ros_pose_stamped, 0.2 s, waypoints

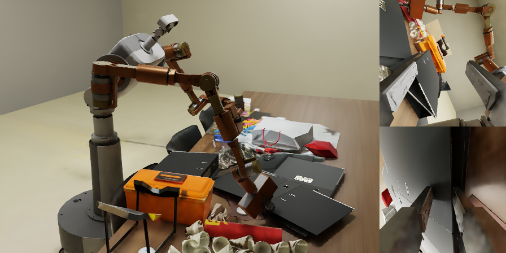R 912 -311 51, 40 52 -75, -46 -60 -66, 20. L 639 150 211, -4 -100 -1, -38 1 93, 50. Base. Camera 1019 -1721 902, -28 90 -34, 95 30 0
right_pose: {position: {x: 0.9123, y: -0.3106, z: 0.0514}, orientation: {x: -0.887, y: 0.299, z: -0.114, w: 0.334}}
right_gripper: {position: 0.0197}
left_pose: {position: {x: 0.6389, y: 0.1500, z: 0.2111}, orientation: {x: 0.693, y: -0.150, z: 0.123, w: 0.694}}
left_gripper: {position: 0.0500}
base: {forward: 0.0000, left: 0.0000, turn_left: 0.000}

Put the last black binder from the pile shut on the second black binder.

right_pose: {position: {x: 0.9221, y: -0.3094, z: 0.0528}, orientation: {x: -0.884, y: 0.300, z: -0.115, w: 0.339}}
right_gripper: {position: 0.0000}
left_pose: {position: {x: 0.6389, y: 0.1501, z: 0.2112}, orientation: {x: 0.693, y: -0.150, z: 0.123, w: 0.695}}
left_gripper: {position: 0.0501}
